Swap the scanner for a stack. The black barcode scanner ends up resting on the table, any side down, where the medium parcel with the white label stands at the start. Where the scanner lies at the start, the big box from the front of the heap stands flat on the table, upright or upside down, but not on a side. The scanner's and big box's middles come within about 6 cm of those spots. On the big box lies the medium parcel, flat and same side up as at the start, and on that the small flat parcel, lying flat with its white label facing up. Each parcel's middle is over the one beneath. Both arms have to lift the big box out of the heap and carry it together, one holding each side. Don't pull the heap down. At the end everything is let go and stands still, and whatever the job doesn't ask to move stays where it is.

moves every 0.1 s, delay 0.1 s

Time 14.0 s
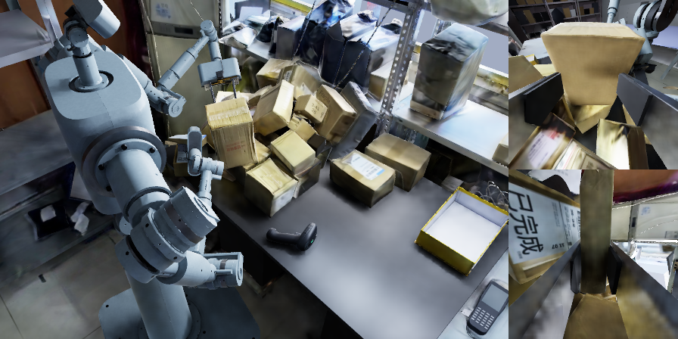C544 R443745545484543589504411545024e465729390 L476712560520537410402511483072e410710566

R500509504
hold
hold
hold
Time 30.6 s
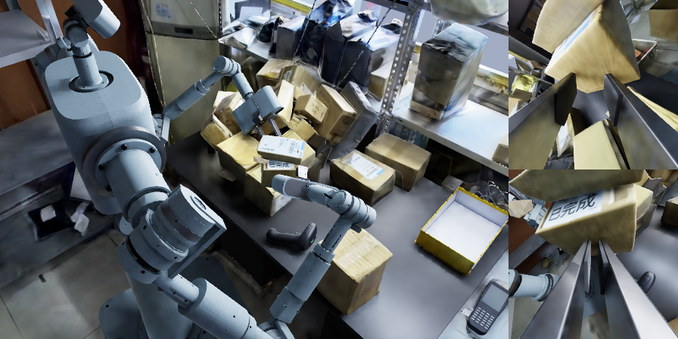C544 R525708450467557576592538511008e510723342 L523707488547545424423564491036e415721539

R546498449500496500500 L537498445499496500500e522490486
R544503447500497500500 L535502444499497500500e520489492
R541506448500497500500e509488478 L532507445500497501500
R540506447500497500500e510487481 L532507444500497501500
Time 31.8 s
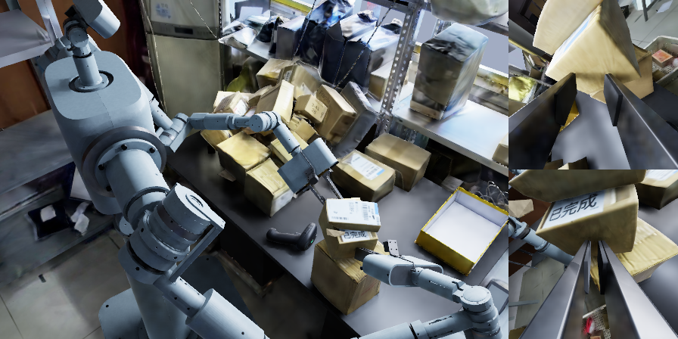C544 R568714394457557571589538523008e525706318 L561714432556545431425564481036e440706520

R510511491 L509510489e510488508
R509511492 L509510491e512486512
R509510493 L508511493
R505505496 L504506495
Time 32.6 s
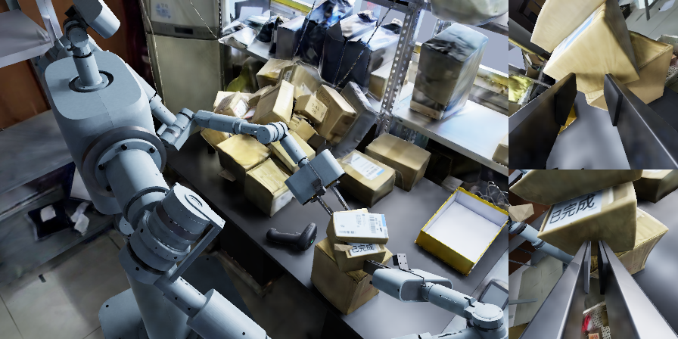C544 R573720390457557571589538523008e526704317 L565720427556545431425563480036e444702520

R501500495 L498499505
R505500483 L495500516
R508499472 L492502526499499501500e493505528
R498493460 L481512536495493508500e479518531
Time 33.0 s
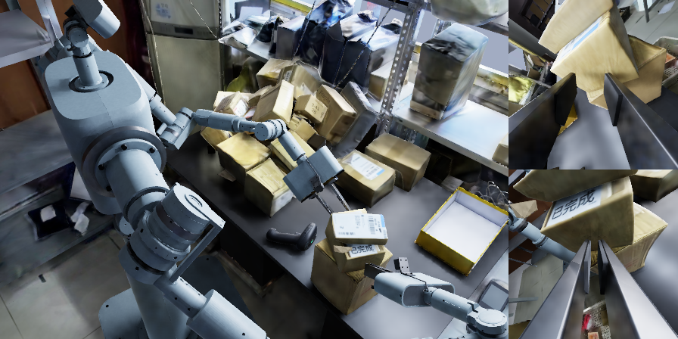C544 R573720386457556570589538524008e526703315 L564718430557544430425563479036e441704523

R487487453 L470522542491489514500
R485489462 L463532532487484519500
R487492475 L461536522485480522500
R493496488 L457537513488477521500
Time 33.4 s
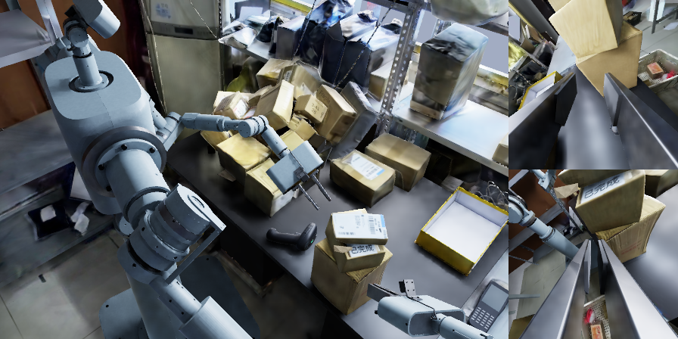C544 R569715370457556571589538524008e522700305 L552727445560547435420540455036e427716529

R498499496 L453538509491474520500
L449540504491472516508
L446541502491470512508e418529443
L450541504490472504523e409519452
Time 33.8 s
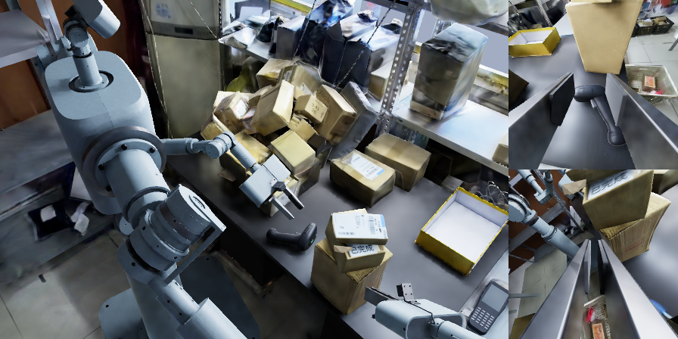C544 R568715368457556571589538524008e521700303 L532744451569556454439512421043e399731512

L453538504488476496521
L464531503491483495517
L475523501494489497511
L488511501497495499500e478497490
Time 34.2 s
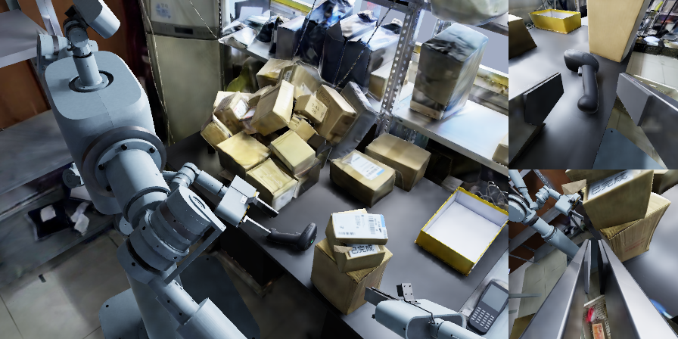C544 R568715368457556571589538524008e521700303 L516756452583547471466501406074e367735494

L495506500e495500503
hold
hold
hold
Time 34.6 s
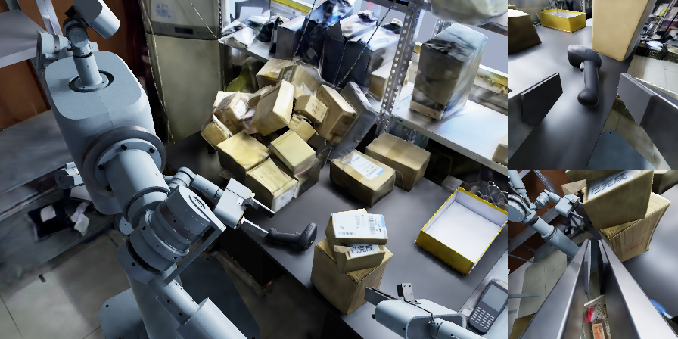C544 R568715368457556571589538524008e521700303 L514758453584546473469499405076e363734491

hold
L506507497
L512513495
L517518493
L520521493e522503510
L519518494500501500500e523503513
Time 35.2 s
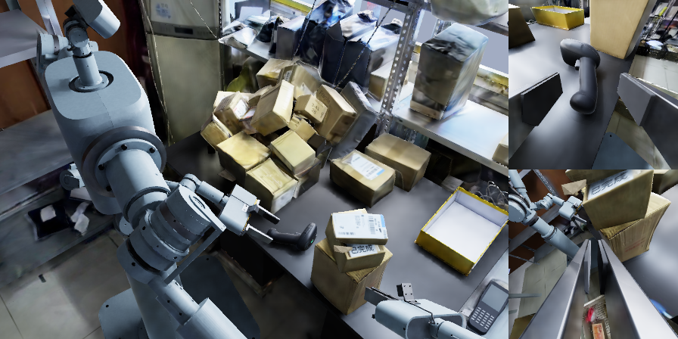C544 R568715368457556571589538524008e521700303 L519764450584546472469499405076e367734491

L517515495
L514513496
L512511496
L507505498500500500460e509501507
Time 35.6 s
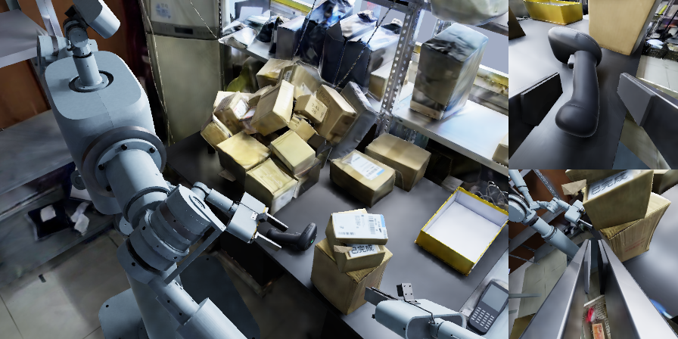C544 R568715368457556571589538524008e521700303 L525770447584546471468499405076e374734493

L502501500500500500460e504502510
L501500501500500499465
L500500500500500500484
L499500500500500500488
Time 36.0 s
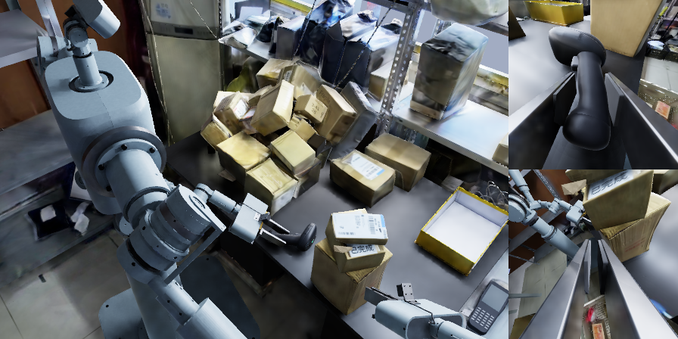C544 R568715368457556571589538524008e521700303 L528771448584545472468499405037e376734494

L500499500500500500488
L500501500500500500488
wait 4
L499487501
L498474501
L485463509503502490490
L472457518505504482490e459507530
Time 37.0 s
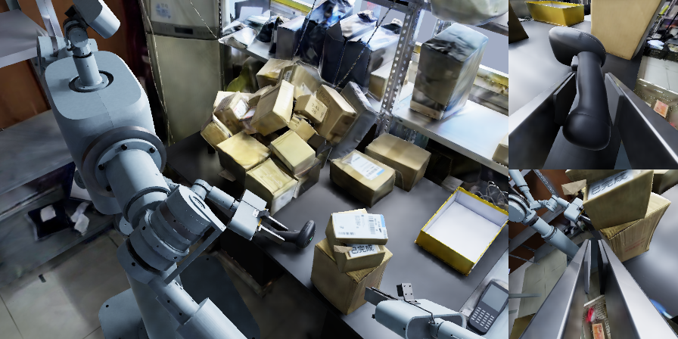C544 R568715368457556571589538524008e521700303 L526764449586543472468501405037e373735497

L458462525506506477490e443504535
L450465529508507473490
L447472534507506475490
L448474537505506478490
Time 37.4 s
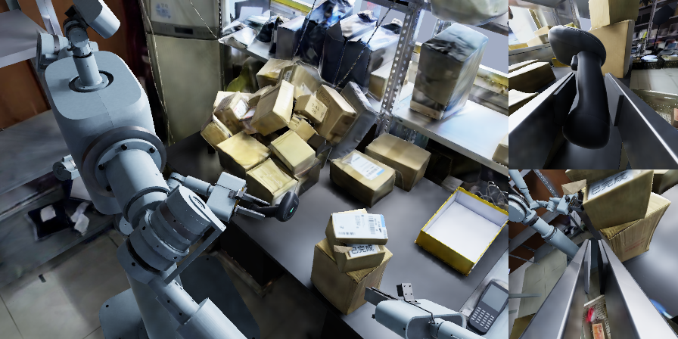C544 R568715368457556571589538524008e521700303 L509746459593512466464522409037e351735508

L450480543502505483490
L452485546499504488490
L455489551495504493490
L457493554493504497490
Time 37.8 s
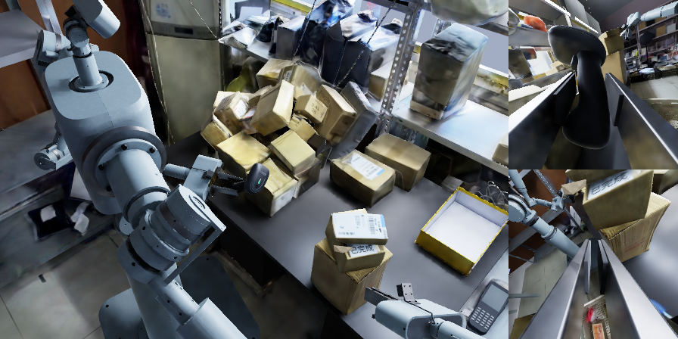C544 R568715368457556571589538524008e521700303 L488736477591490459464531412037e331729520

L459496556492504500490
L460497556491504502490e470473550
L459501555493505504490e473467557
L458504555495507506490
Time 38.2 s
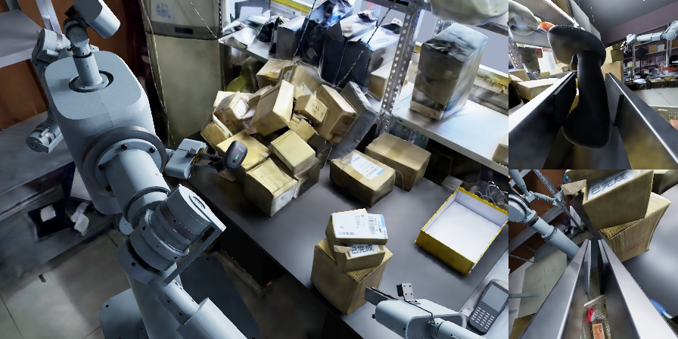C544 R568715368457556571589538524008e521700303 L471734501588484455459520411037e318719541

L458512551500512510490
L455519550505516514490
L456526547509516517490
L456531546511516519490
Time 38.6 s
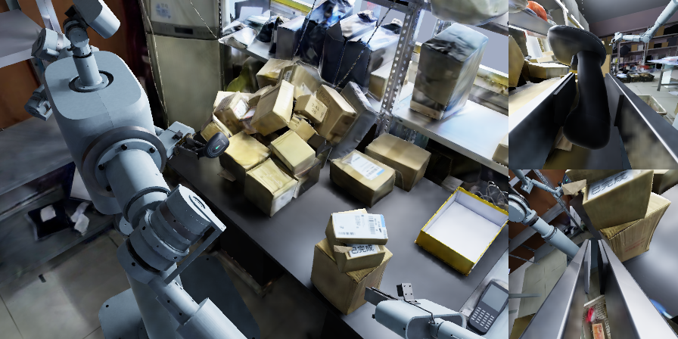C544 R568715368457556571589538524008e521700303 L455738520581495442443512419037e313701568

L460538543512509521490
L463544542513502522490
L470542532510498519490
L476537525508497516490
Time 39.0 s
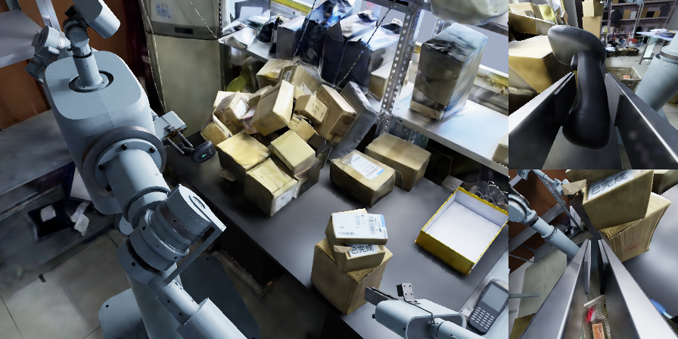C544 R568715368457556571589538524008e521700303 L437756541569533435431504428037e315674591

L485528514505498510490
L492522506502499505490
L498519504
L499517502
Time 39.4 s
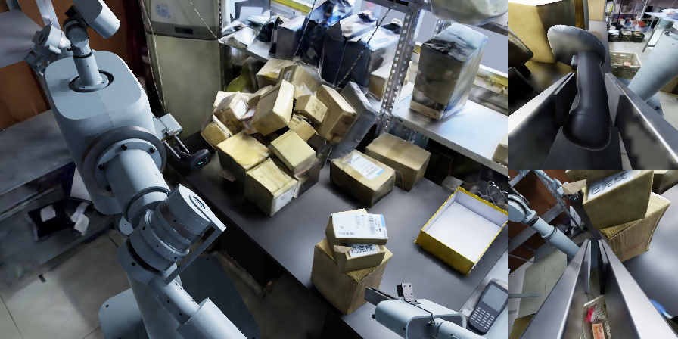C544 R568715368457556571589538524008e521700303 L431766547566545440432500426037e317669594

L501509501501499500534
L501502500501500500534
L500499499500500500519
hold
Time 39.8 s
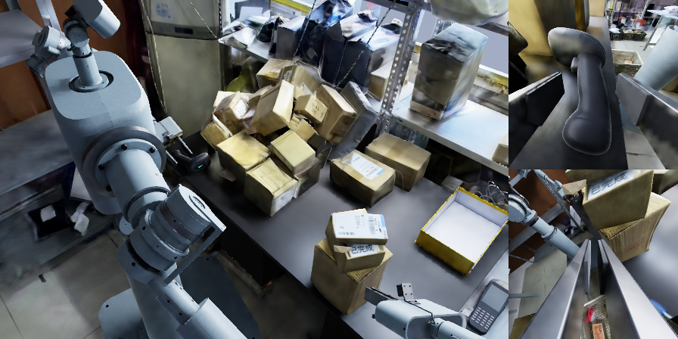C544 R568715368457556571589538524008e521700303 L431771547566546440433500426070e317672593

hold
hold
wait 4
L493492506
L486484512
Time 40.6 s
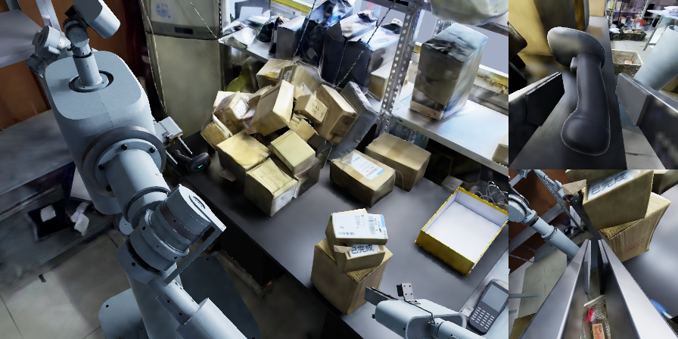C544 R568715368457556571589538524008e521700303 L430770547566546440433500426070e316671593

L480478516
L476475519
L479479515
L484485511
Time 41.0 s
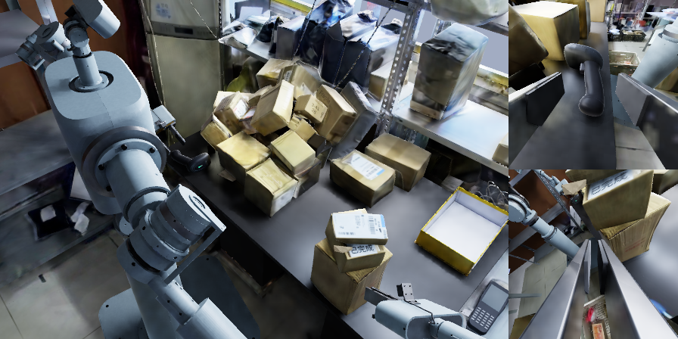C544 R568715368457556571589538524008e521700303 L423760555566546441433500425070e312661593

L491493505
L497500501
hold
hold
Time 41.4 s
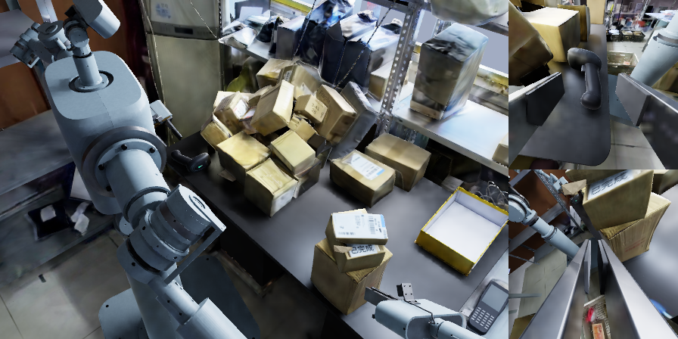C544 R568715368457556571589538524008e521700303 L421757557566546441433500426070e309658591

hold
hold
hold
hold
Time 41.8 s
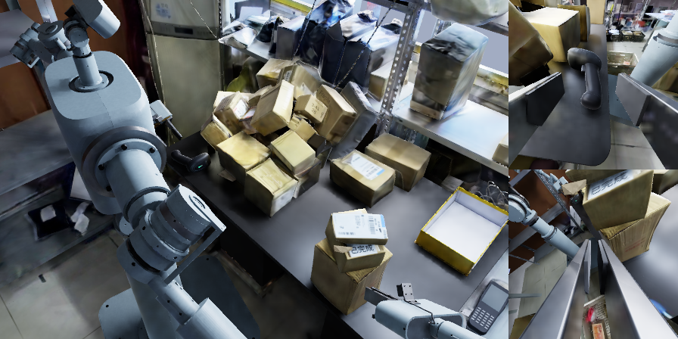C544 R568715368457556571589538524008e521700303 L421757557566546441433500426070e309658591

hold
hold
hold
hold
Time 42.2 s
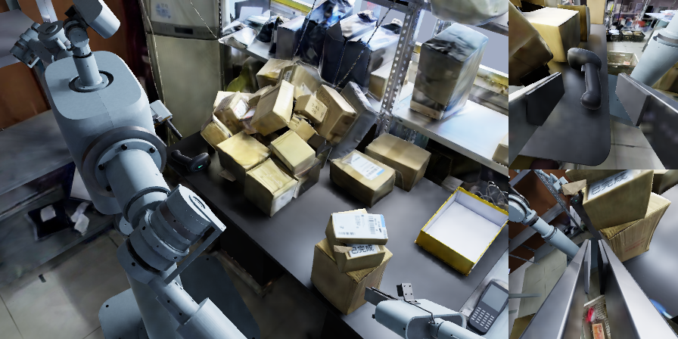C544 R568715368457556571589538524008e521700303 L421757557566546441433500426070e309658591

hold
hold
hold
hold
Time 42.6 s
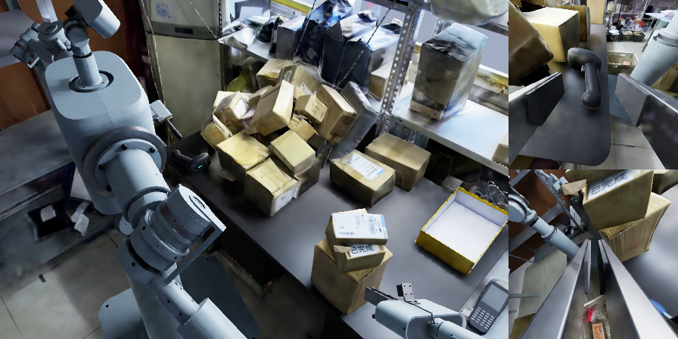C544 R568715368457556571589538524008e521700303 L421757557566546441433500426070e309658591

done
